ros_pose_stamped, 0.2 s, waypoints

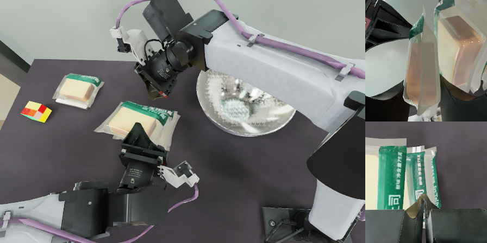R 306 110 141, 0 70 -71, 93 -26 -25, 0. L 199 124 143, 95 -16 -27, -26 11 -96, 33. Camera 54 1 555, 39 4 -92, 4 -100 -3
right_pose: {position: {x: 0.3063, y: 0.1097, z: 0.1411}, orientation: {x: -0.763, y: -0.524, z: -0.213, w: 0.312}}
right_gripper: {position: 0.0000}
left_pose: {position: {x: 0.1990, y: 0.1239, z: 0.1429}, orientation: {x: -0.495, y: 0.625, z: -0.446, w: 0.406}}
left_gripper: {position: 0.0331}

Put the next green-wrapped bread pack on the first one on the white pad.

right_pose: {position: {x: 0.3256, y: 0.1128, z: 0.1292}, orientation: {x: -0.763, y: -0.529, z: -0.210, w: 0.307}}
left_pose: {position: {x: 0.1934, y: 0.1167, z: 0.1680}, orientation: {x: -0.504, y: 0.609, z: -0.464, w: 0.400}}
left_gripper: {position: 0.0309}
